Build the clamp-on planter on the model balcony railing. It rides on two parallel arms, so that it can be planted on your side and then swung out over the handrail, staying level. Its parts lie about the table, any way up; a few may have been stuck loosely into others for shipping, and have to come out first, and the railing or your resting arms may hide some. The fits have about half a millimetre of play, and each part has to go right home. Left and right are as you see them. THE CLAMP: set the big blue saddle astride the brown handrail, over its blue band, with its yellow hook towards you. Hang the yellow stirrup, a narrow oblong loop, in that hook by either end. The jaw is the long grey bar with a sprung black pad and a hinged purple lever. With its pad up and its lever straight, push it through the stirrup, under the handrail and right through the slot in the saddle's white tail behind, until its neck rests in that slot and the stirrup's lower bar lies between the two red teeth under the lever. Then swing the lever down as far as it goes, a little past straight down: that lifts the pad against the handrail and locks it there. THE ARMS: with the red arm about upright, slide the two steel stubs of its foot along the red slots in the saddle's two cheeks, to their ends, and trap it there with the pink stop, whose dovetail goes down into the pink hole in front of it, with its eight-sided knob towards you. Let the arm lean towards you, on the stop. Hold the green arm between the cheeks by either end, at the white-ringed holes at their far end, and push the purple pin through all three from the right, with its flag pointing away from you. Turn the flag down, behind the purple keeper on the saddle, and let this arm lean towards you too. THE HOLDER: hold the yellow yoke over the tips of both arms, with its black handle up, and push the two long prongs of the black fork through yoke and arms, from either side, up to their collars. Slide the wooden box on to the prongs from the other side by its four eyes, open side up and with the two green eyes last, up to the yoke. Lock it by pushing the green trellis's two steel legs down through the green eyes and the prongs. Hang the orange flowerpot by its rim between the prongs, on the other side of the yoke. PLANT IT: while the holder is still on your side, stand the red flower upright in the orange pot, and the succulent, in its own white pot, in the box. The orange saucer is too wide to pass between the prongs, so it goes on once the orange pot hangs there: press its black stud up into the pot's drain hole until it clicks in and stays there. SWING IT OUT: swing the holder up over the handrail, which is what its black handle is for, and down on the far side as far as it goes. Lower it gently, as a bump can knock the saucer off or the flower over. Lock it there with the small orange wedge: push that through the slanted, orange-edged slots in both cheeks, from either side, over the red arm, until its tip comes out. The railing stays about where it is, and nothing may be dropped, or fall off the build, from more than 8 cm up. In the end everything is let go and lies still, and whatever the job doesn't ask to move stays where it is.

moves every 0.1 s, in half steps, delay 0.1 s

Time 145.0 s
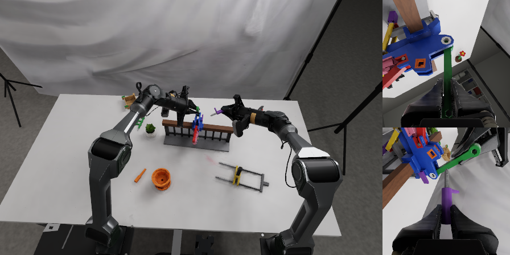C555 R531678393426538556475408529013 L506673391573565518516457589011

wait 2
L500504500
L500508500
L500512500
L498514500
L500508502
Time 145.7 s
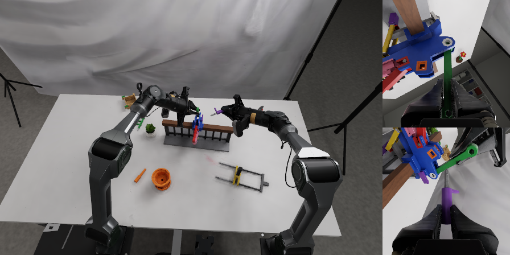C555 R531678393426538556475408529014 L506675391573566518517457589011

L500504502
hold
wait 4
R515480534511516505490
R529460570521534507490
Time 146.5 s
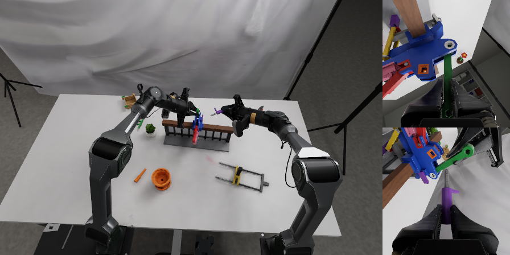C555 R531677393426537556476408529014 L506676391573566518517457589011

R562448606525558508490
R584446626525574506490
R609472617511584505490
R620500603497588505490
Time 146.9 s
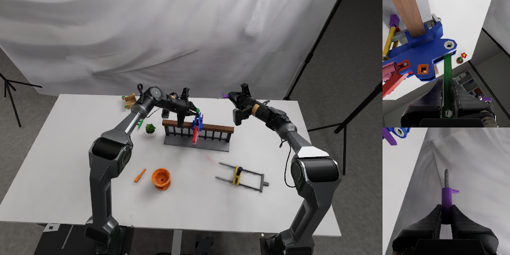C555 R542668410447525581487403522014 L506676391573566518517457589011

R612546566472582506490
R596582536451574507490
R560590507449554509490
R518586486451530509490
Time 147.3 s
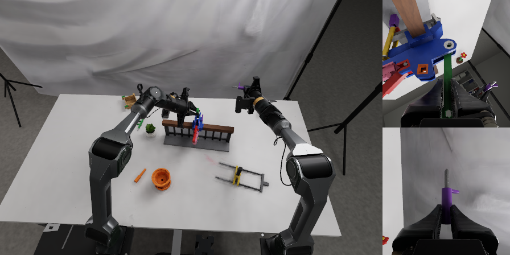C555 R561674420486537592503407537013 L506676391573566518516457589011

R491560484465510509490
R473580467452504514490
R434592446437494523490
R402602426427486533490
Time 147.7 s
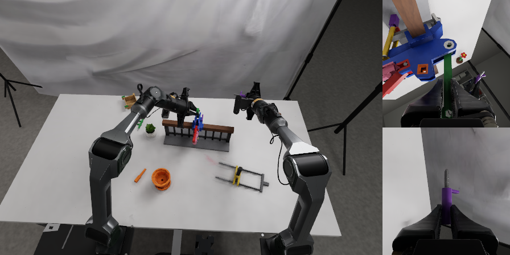C555 R561685416493557582513419557013 L506676391573566518516457589011

R372580415432470538490
R358556412441462542490
R371528428459462536490
R386512441471466530490
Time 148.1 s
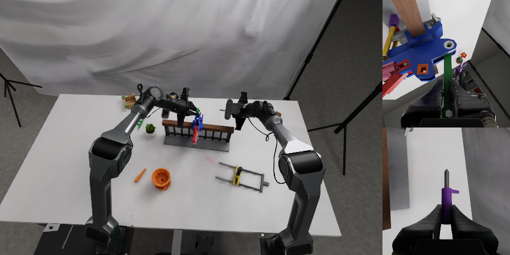C555 R543696402470578556518448583013 L506676391573566518516457589011

R407506469483478519490
R419506486491486510490
R446508496495492503490
R468508495496496501490
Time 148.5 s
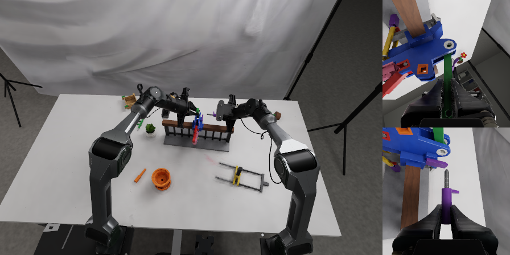C555 R529695397457578546514456589013 L506676391573566518516457589011

R483508494
R493510496
R493510496
R491510496
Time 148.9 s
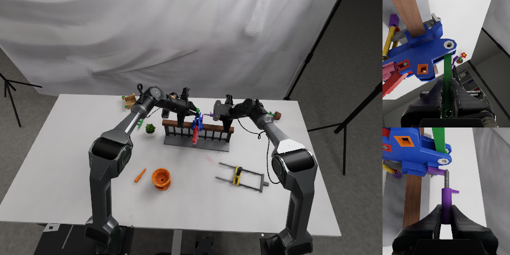C555 R527695397456578545515457589013 L506676391573566518516457589011

R493508494
R495506497
R497502497
hold
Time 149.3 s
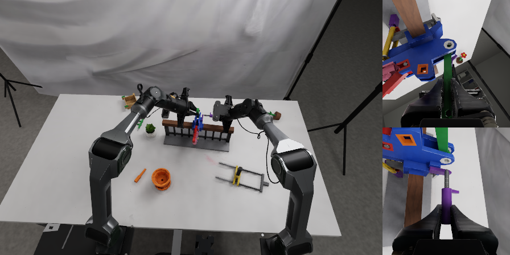C555 R527696396456578544514458590013 L506676391573566518516457589011

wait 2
L500496500
L498492500
L498488500
L500486500
L500486500
L500486502
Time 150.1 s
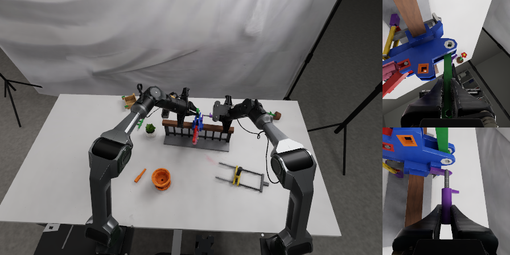C555 R526696396456578544514458590013 L506676391573566518516458589011

L499488504
L497488503
L497488503
L498490502
L500490502
L500492502
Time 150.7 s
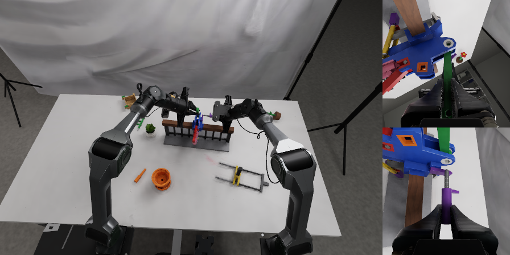C555 R526696396456578543514458590013 L506675391573566518516458589011

L500494502
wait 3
R500500498
R499498496502498502490
R499498496
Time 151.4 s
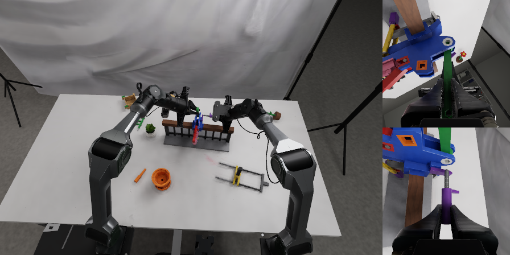C555 R526697396456579543513458590013 L506674391573566518516458589011

R500496498
R500490502
R499488504
R500490502
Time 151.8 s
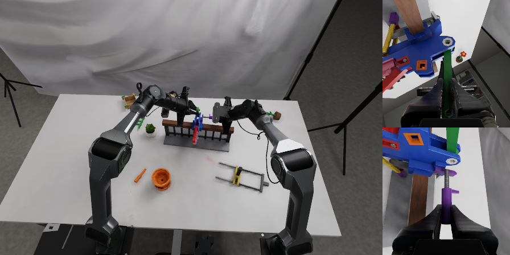C555 R526697395455579542512458590014 L506674391573566518516458589011

R500492502
R502496502
hold
hold
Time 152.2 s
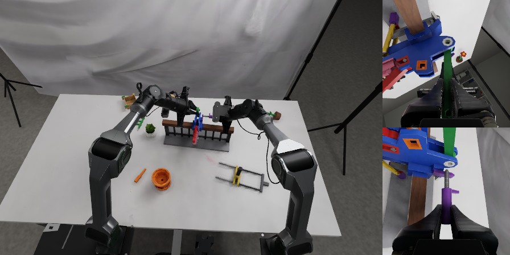C555 R526696395454578543512458590014 L506674391573566518517457589011

hold
R503500503502502500490
R505498503
R505498503
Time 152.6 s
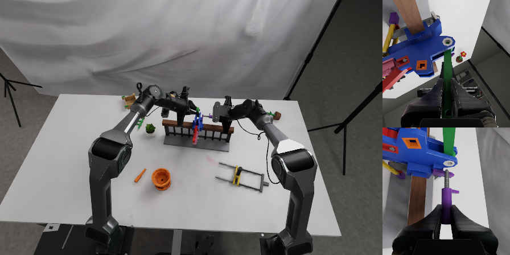C555 R526696395455578544513457590014 L506674391573566518517457589011

R503498503
R503498503
R504498501
R504498501
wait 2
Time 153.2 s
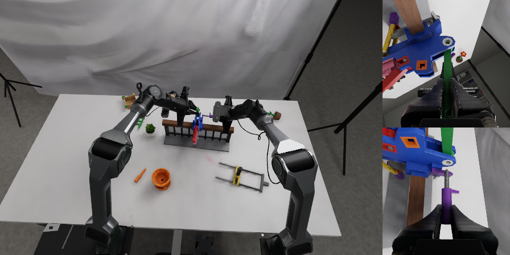C555 R526696396455577544514457589014 L506674391573566518517457589011

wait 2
R494500501
R487500501
R487500501
R483500502
R481500504
R479502503
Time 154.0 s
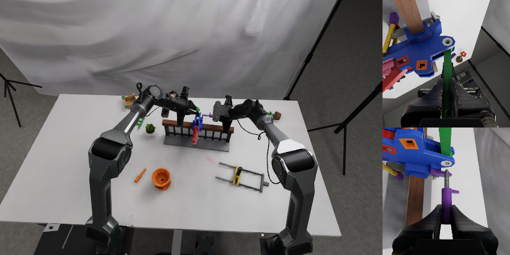C555 R526695396454577545514457589014 L506674391573566518517457589011

R481504504
R481508504
R483510504
R481510502
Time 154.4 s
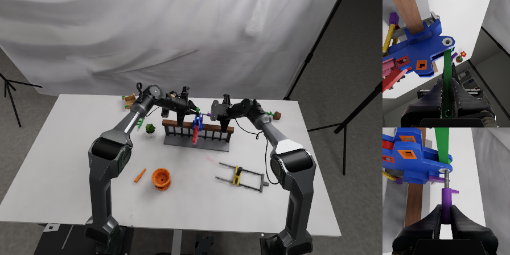C555 R524694396454577545514456589014 L506674391573566518517457589011

R479512501
R473510502
R469510501
R467508501
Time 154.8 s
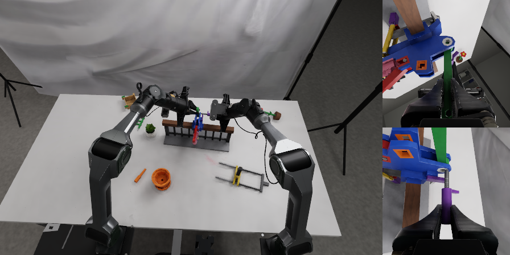C555 R524695397456577546515456589014 L506674391573566518517457589011

R462508497
R456508496
R456506496
R500500500500500500490
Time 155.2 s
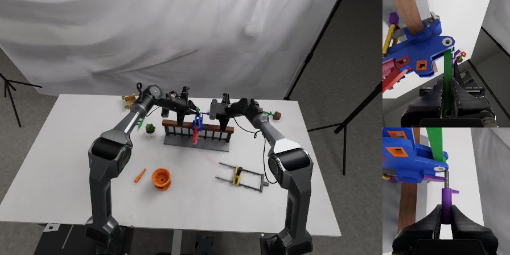C555 R524695399457577547515455588014 L506674391573566518516457589011

R500500500
R494502499
R492502498
R501502496
